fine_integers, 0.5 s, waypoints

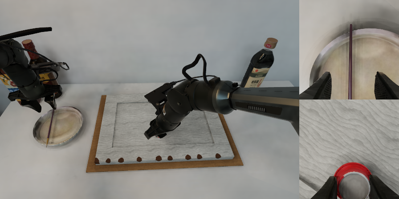R 351 -13 62, 26 21 -94, 63 -78 0, 30. L 431 363 91, 11 1 -99, 21 -98 1, 40. Camera 17 15 540, 70 1 -72, -1 -100 -2
35130,-1322,6161,-28155,-9970,-4933,2981,43051,36262,9148,-31166,-3242,-1700,4013

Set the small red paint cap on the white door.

34325,-575,4124,-28006,-10305,-4882,2574,43051,36258,9146,-31168,-3242,-1701,3948
